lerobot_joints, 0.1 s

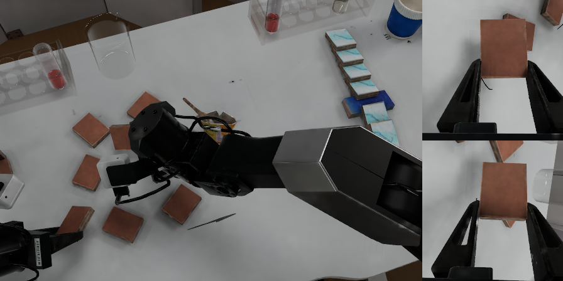R joints 47 144 -96 -7 -15 -57, 436 77 62, 70 35 -63, 68 -3 73, 42. L joints 1 114 -43 1 -43 17, 316 226 62, 24 -67 -70, -47 -71 52, 42. Camera 78 73 741, 42 -14 -90, -32 -95 0
{"right_j1.pos": 47.3, "right_j2.pos": 144.2, "right_j3.pos": -96.2, "right_j4.pos": -6.5, "right_j5.pos": -14.7, "right_j6.pos": -56.8, "right_grip.pos": 45, "left_j1.pos": 0.9, "left_j2.pos": 114.4, "left_j3.pos": -42.6, "left_j4.pos": 0.9, "left_j5.pos": -42.6, "left_j6.pos": 17.1, "left_grip.pos": 45}

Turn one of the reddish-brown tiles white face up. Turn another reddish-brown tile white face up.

{"right_j1.pos": 48.8, "right_j2.pos": 145.7, "right_j3.pos": -101.7, "right_j4.pos": 0.1, "right_j5.pos": -19.6, "right_j6.pos": -80.1, "right_grip.pos": 0, "left_j1.pos": 2.0, "left_j2.pos": 117.2, "left_j3.pos": -48.2, "left_j4.pos": 9.1, "left_j5.pos": -45.8, "left_j6.pos": -2.1, "left_grip.pos": 0}
